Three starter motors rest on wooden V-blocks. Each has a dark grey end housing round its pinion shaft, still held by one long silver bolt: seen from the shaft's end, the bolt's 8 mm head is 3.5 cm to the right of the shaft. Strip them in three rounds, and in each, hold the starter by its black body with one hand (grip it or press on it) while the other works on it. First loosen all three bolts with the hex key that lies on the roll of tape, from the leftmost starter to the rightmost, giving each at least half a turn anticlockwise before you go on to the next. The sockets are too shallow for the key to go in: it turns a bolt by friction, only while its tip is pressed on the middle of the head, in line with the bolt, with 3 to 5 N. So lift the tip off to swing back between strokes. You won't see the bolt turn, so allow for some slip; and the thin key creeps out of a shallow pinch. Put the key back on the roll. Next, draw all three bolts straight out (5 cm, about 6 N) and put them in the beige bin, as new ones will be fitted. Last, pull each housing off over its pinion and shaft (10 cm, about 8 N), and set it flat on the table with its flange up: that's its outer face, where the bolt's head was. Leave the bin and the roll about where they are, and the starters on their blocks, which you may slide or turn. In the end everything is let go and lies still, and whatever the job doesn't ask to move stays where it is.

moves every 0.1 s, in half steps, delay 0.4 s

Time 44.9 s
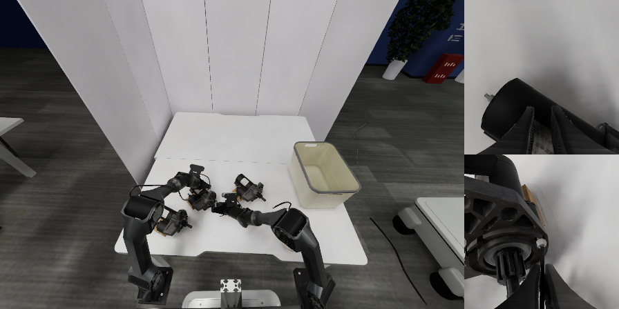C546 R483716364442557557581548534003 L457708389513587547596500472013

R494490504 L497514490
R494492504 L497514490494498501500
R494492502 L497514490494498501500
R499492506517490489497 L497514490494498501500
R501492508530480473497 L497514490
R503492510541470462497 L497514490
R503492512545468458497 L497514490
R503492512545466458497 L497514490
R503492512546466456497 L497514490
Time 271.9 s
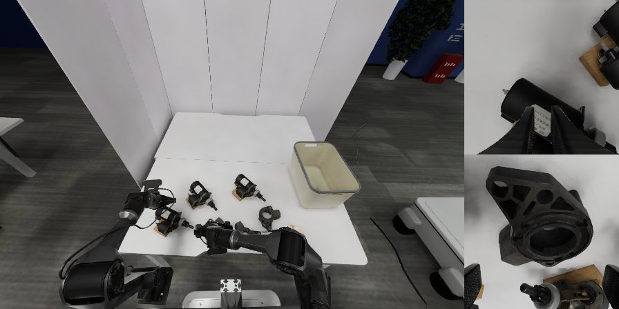C546 R482708331489587547401491494099 L419689352496589545600500509013

R599476482475582532500
R597476482477582534500
R595476482479582534500
R595476484479584534500
R591476484481584534500
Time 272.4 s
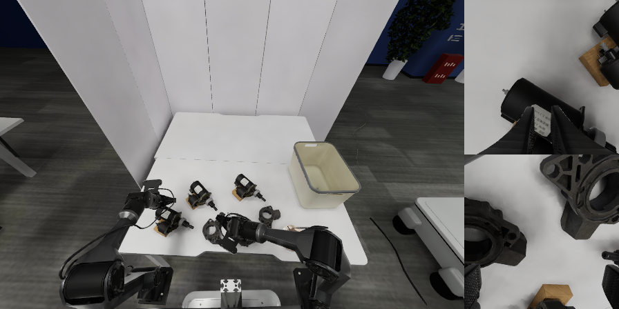C546 R503701329491593537417473549099 L419689352496589545600500509013

R591478482483584534500
R591478480485582535500
R589478480485582535500
R587478481487582537500
R583478483489582537500
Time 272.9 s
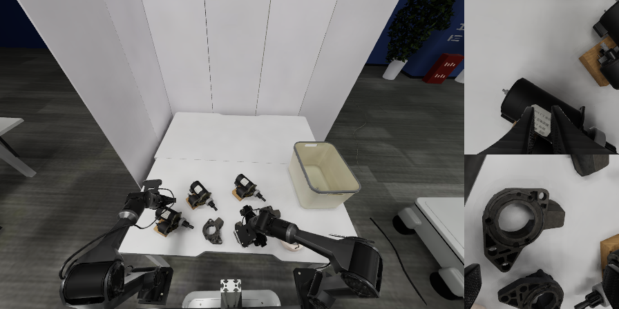C546 R525693326487594532472466590099 L419689352496589545600500509013

R581480483493582539500
R581480481495582539500
R579480481499580540500
R577482481501580540500
R575482484504580542500
